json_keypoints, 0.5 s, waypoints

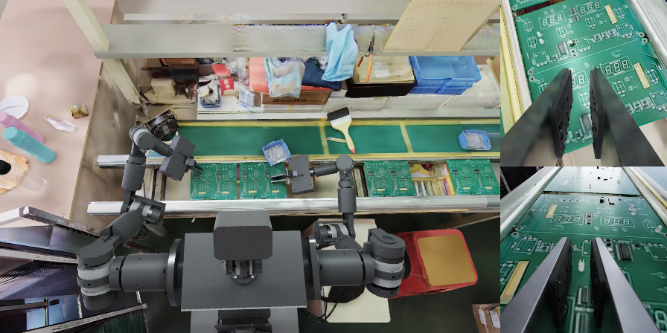R 377 -139 125, -5 92 -40, 100 6 1, 12. L 406 181 176, -16 -59 -79, -94 33 -5, 11. Camera -28 -3 1302, 37 -3 -93, -2 -100 2
{"right": {"points": [383.1, -249.0, 173.3, 361.3, -140.0, 125.3, 393.3, -138.2, 125.5]}, "left": {"points": [425.5, 251.7, 271.0, 391.4, 186.4, 175.0, 420.8, 176.3, 176.5]}}

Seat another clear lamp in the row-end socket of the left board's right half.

{"right": {"points": [383.4, -249.2, 172.7, 361.5, -140.5, 124.2, 393.5, -138.6, 124.4]}, "left": {"points": [425.3, 251.2, 271.7, 391.6, 185.9, 175.6, 420.2, 176.0, 177.1]}}
